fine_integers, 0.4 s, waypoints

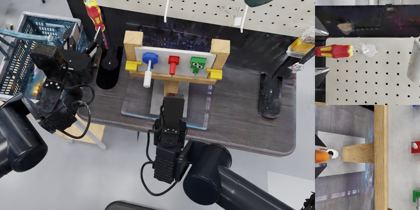R 454 53 141, 72 7 -70, 9 -100 0, 20. L 555 281 337, 100 0 -6, 1 -100 3, 51. Camera 231 46 857, 32 7 -94, 21 -98 0
45399,5291,14053,-28579,-1360,-12122,2001,55478,28054,33660,22708,394,21445,5097

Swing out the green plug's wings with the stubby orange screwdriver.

43611,2922,24345,-25048,-1344,-17847,705,55476,28051,33648,22710,390,21449,5080
